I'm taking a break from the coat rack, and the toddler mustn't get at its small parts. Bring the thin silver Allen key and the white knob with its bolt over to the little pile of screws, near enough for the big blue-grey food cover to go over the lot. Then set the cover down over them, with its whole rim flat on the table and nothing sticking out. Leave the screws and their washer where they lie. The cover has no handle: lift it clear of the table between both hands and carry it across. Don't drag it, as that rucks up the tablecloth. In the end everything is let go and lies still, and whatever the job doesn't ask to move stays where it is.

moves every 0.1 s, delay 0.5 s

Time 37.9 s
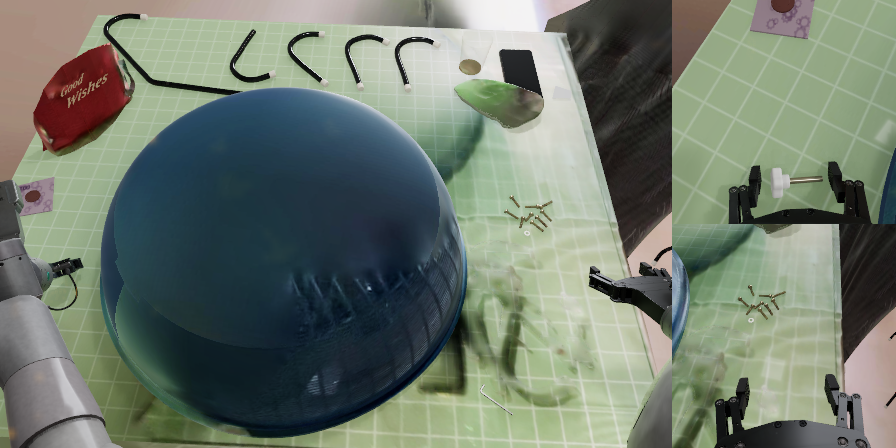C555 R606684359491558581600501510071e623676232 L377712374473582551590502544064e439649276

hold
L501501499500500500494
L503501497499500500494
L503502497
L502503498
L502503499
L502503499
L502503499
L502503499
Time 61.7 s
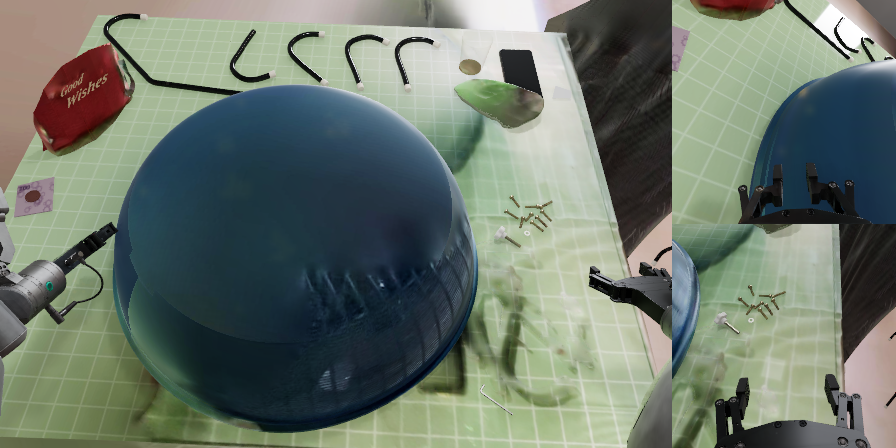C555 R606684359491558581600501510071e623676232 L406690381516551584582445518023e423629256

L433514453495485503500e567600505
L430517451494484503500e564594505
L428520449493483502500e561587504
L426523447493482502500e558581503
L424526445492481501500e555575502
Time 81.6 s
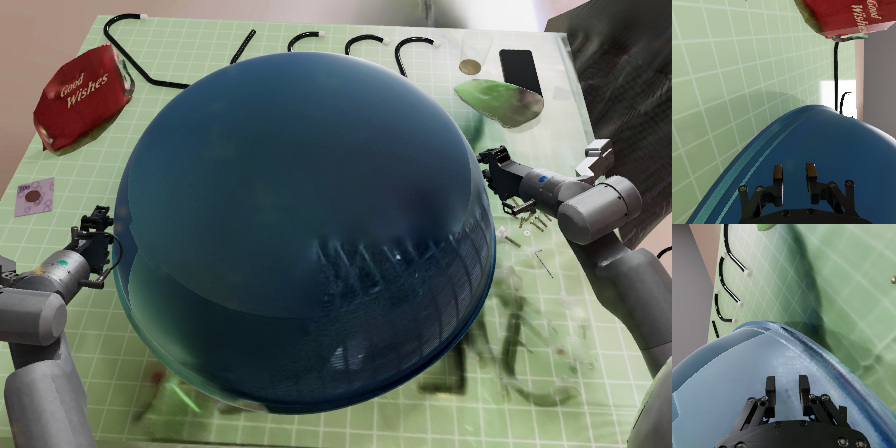C555 R562681408469556577534582454022e612663285 L411681376499556583513418556022e445664253

R497493489501494504500 L545497508502507498500
R494494490501494503500 L542500507502507497500
R496494491501494503500 L541501506502506497500
R503493491501494503500 L544500507502506498500
R499494492501495503500 L540500507501507498500
R498494492501496503500 L541499506501506498500
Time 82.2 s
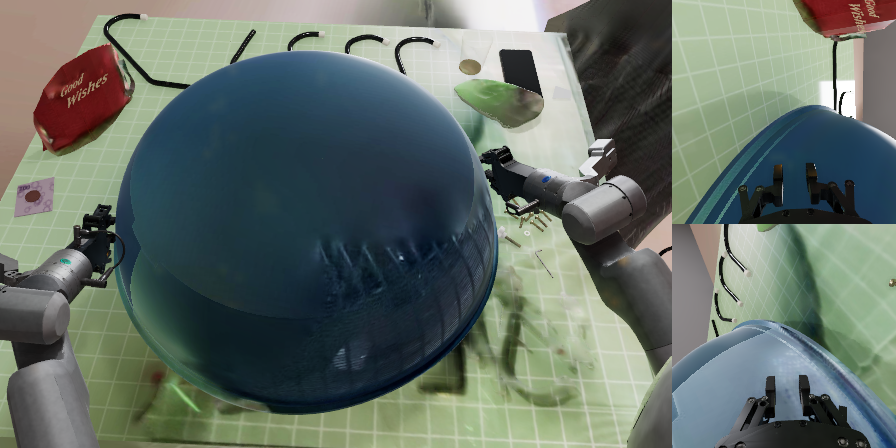C555 R566681407469556577534582454022e614663284 L415680376500556583514418556022e446665252

R504494492501496503500 L547497507502505498500
R513495492501496502500 L555498507502506498500
R512495492501496502500 L554499506501507498500
R512494493501496503500 L554499506501507498500
R511494493501496503500 L554498507502506498500
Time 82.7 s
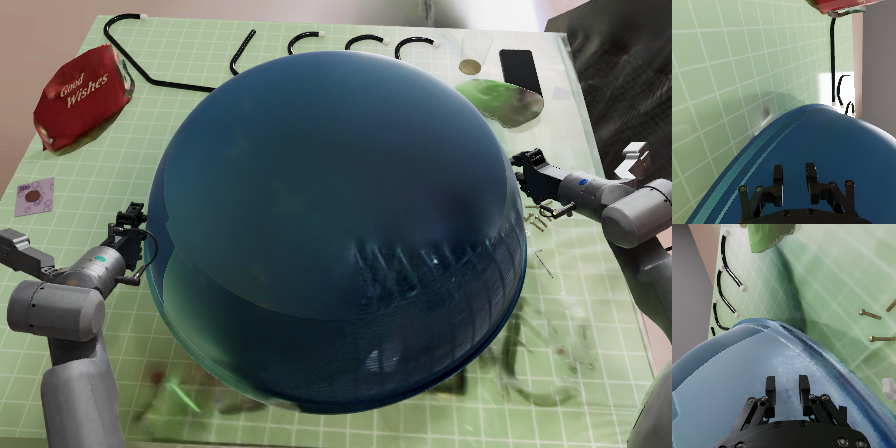C555 R576681406468556577534582454022e621664281 L425680378502556583514418555022e450668252

R512495493501496502500 L555498507502506498500
R512496493501496502500 L555498506501506498500
R512496494501496502500e505502493 L555497506501507498500
R513497494501496503500e504502493 L555497506502507497500
R510505494501497503500 L552504506502506497500
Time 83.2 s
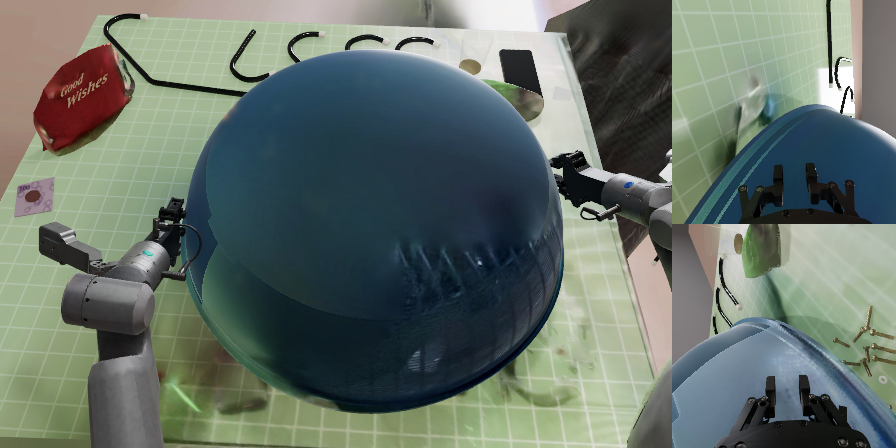C555 R594680405470556577532582453022e628663277 L442681380503556583516418555022e455671252

R507513495501497502500 L550512505501506498500
R496521496501496502500 L539519503501506498500
R486522497501495502500 L529521502501506497500
R480520496500495502500 L523522500500505497500
R478511497500495502500 L521512500500505498500
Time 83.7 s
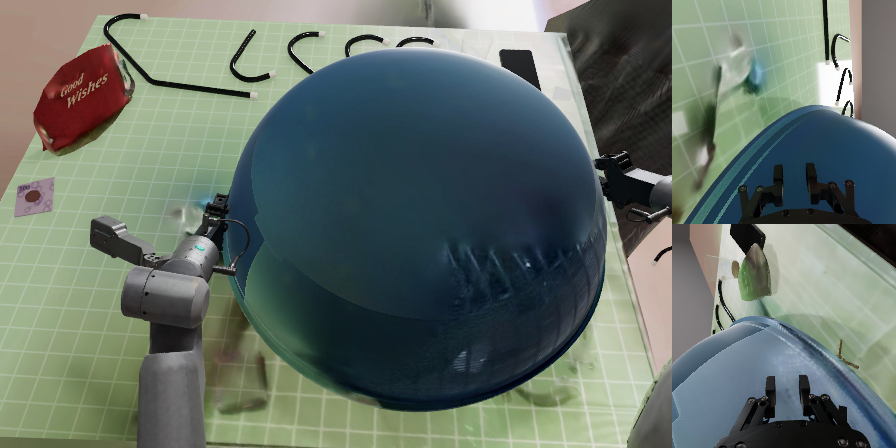C555 R610681403471556578531582453022e633663274 L458682382505556583517418554022e460674253

R477509498500495502500 L521510500501505498500
R477509498501495502500 L520510501501504498500e509504498
R477509498501495502500 L520512500500504498500
R476508498500495503500 L520508500501505497500
R475507498500494503500 L518507500501505498500
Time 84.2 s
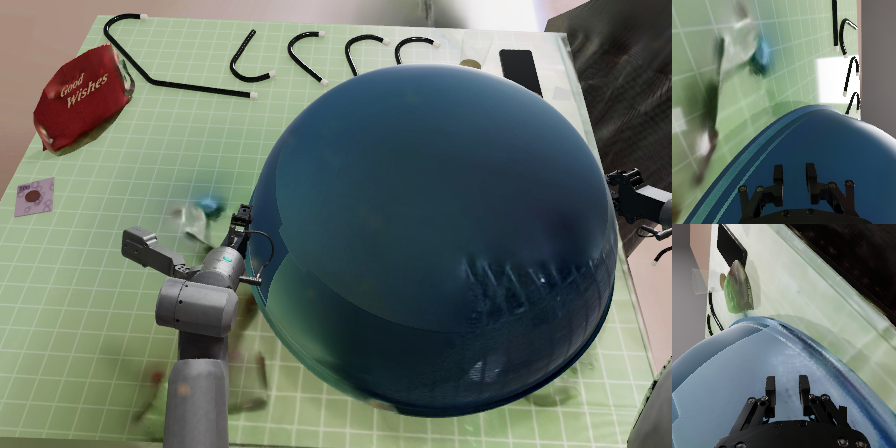C555 R615690403472556578531582452022e635663271 L463691383506556583517418554022e464676252

R475506498501494503500 L518507500500504498500
R476505498501495502500 L519506501501504498500
R477505498501495502500 L519506501501504498500
R476503498501495502500 L519505500500504498500
R476501498500495502500 L519505499499504498500
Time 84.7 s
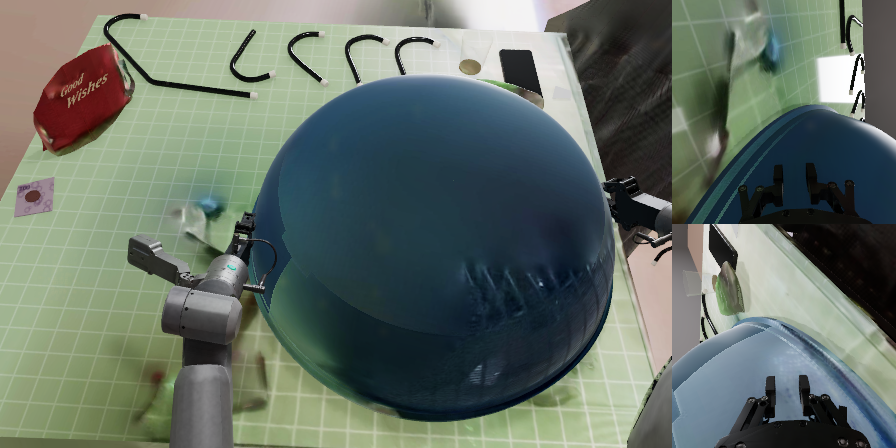C555 R616695403472556578531582452022e635664270 L463696383507555583518417554022e465676251

R476500498500495503500 L519505499499504498500
R477499498500495503500 L519505499499504498500
R477499498501495503500 L519505499499504498500
R476499498501495502500 L519505499499504498500
R477499498500495502500 L519505499499504498500
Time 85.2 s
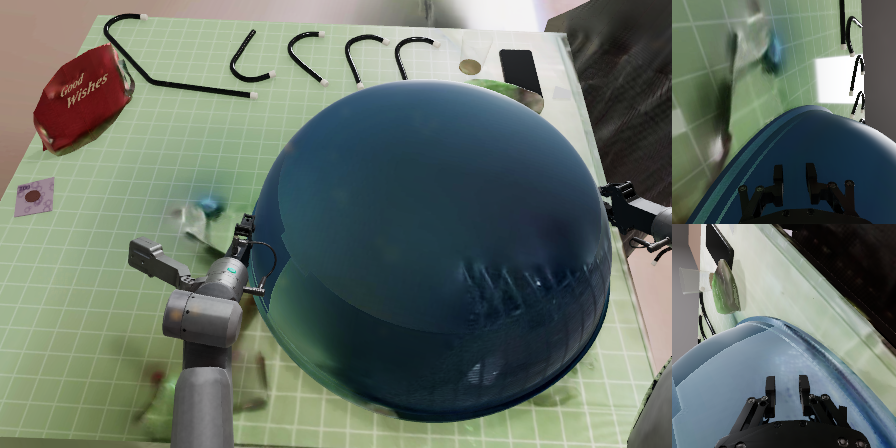C555 R616697403472556578532582453022e635664270 L463696384506554584518417553022e465676251

R477499498500495502500 L519505499499504498500
R477499498500495502500 L519505499499504498500
R477499498501496503500 L519505499499504498500
R477499498501496503500 L519505499499504498500
R477499498501495503500 L519505499499504498500
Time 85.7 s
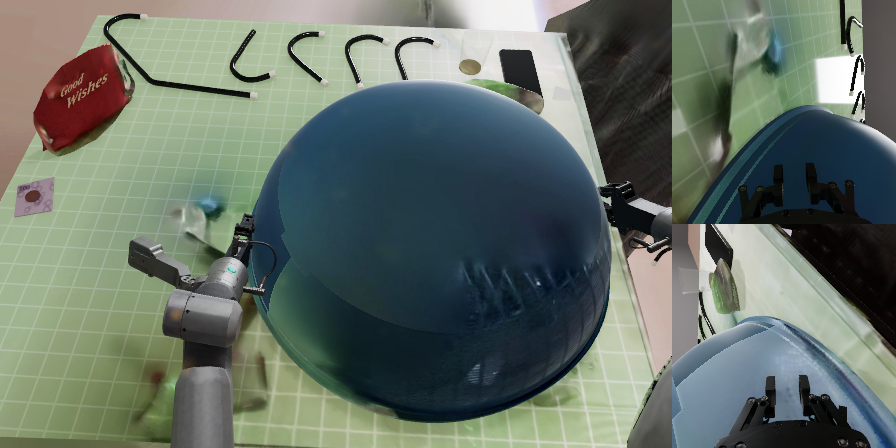C555 R615697403472556578532582453022e634664270 L463696384506554584518417553022e465676251

R477498498500495502500 L519505499500504498500
R477499498500495502500 L519505499500504498500
R477499498500495502500 L519505499499504497500
R477499498501495502500 L519505499499504497500
R477499498501495503500 L519505499499504498500
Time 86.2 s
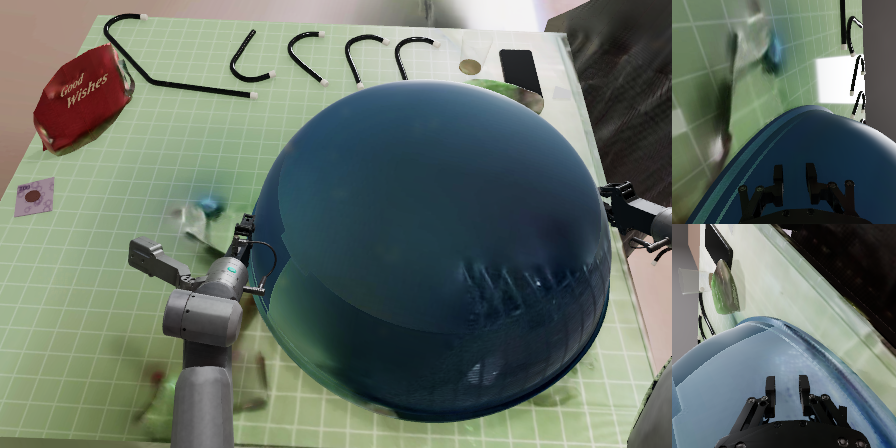C555 R615697403472555578531582453022e634664270 L463696384506555584518417553022e466676251

R477499498501495503500 L519505499499504498500
R477499498500495502500 L519505499499504498500
R477499498500495502500 L519505499499504498500
R490499499500495503540 L509505497499504498540
R504499501501495503540 L499505496499504498540
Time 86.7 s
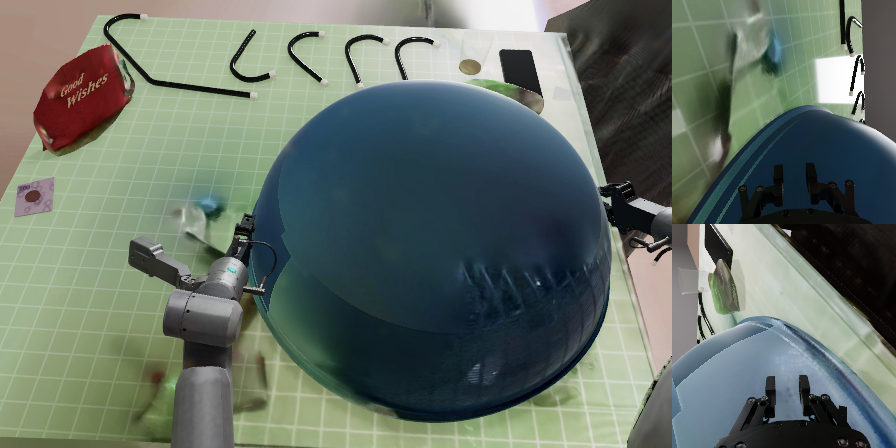C555 R615697403472556578532582453022e634664270 L463696384506554584518417553022e465676251

R514494502501496502538 L489500496500504498539
R524492503500499500519 L478492498501502499520
R523480503500501499507 L476483498500500500508
R515471502 L485474498
R509465502 L491465500
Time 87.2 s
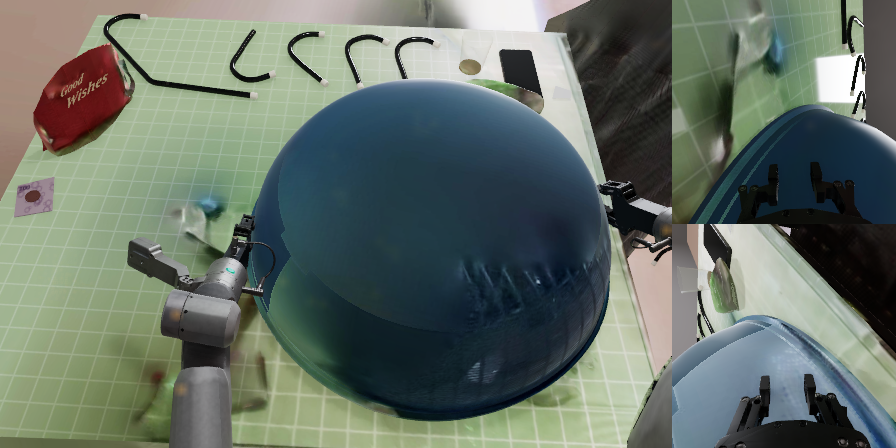C555 R616696403467554577532583455052e635663271 L463698383509555583518417553050e464676251

R509465502 L491464501
R505478502 L495478502
R502491501 L498491502
hold
hold
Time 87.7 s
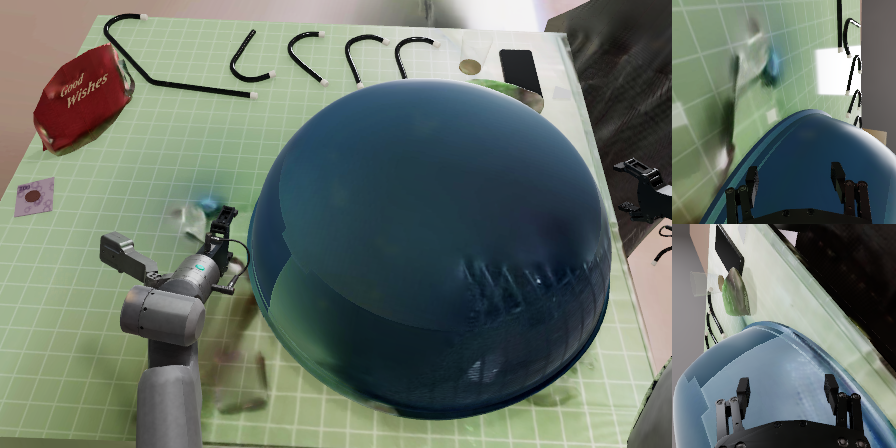C555 R624687404467555577532583454070e639659273 L455688381511555583518417553070e460674251

hold
hold
hold
hold
hold
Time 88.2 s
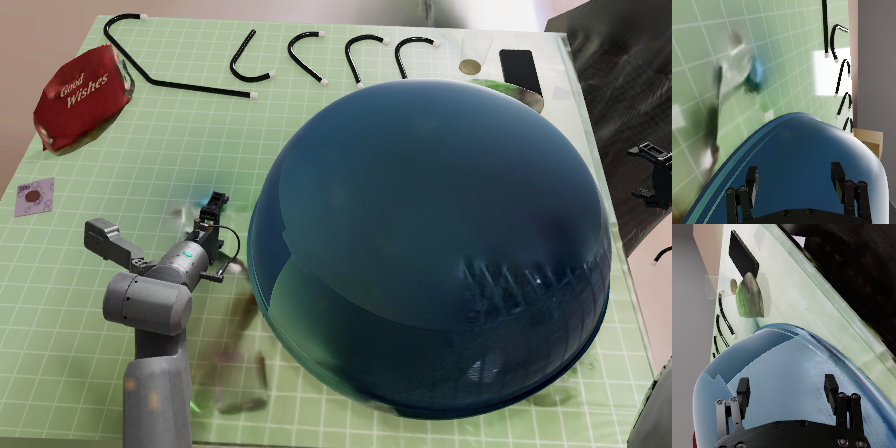C555 R625682405467555577532583455070e640658274 L454683381511555583518417552070e458673252

hold
hold
hold
hold
hold
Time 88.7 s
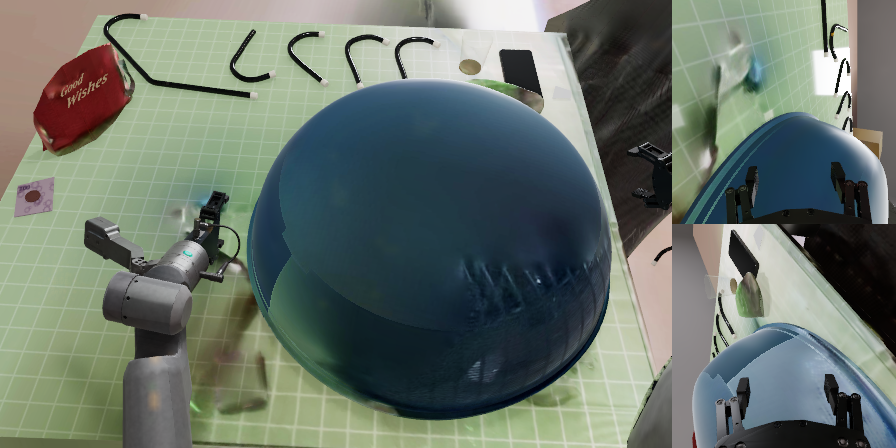C555 R625682405467555577532583455070e640658274 L454683381511554583518417552070e458673252

done
